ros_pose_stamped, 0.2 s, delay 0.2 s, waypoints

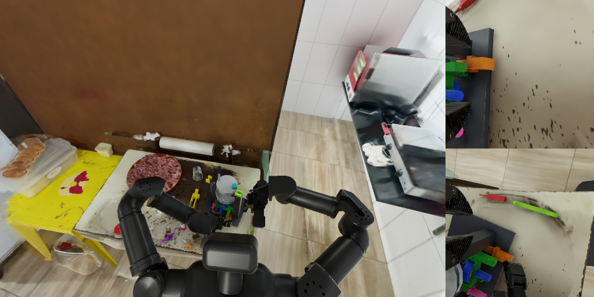R 391 -106 205, 17 11 -98, 0 99 12, 25. L 388 30 80, 46 -21 -86, 35 93 -4, 68. Camera -121 26 1207, 68 1 -73, 4 -100 2
right_pose: {position: {x: 0.3914, y: -0.1056, z: 0.2052}, orientation: {x: 0.006, y: 0.995, z: 0.058, w: 0.086}}
right_gripper: {position: 0.0250}
left_pose: {position: {x: 0.3877, y: 0.0301, z: 0.0802}, orientation: {x: 0.168, y: 0.950, z: -0.067, w: 0.254}}
left_gripper: {position: 0.0682}

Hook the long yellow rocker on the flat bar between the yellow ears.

right_pose: {position: {x: 0.3914, y: -0.1055, z: 0.2050}, orientation: {x: 0.006, y: 0.995, z: 0.058, w: 0.086}}
left_pose: {position: {x: 0.4386, y: 0.1367, z: 0.0990}, orientation: {x: 0.057, y: 0.955, z: -0.125, w: 0.263}}
left_gripper: {position: 0.0689}
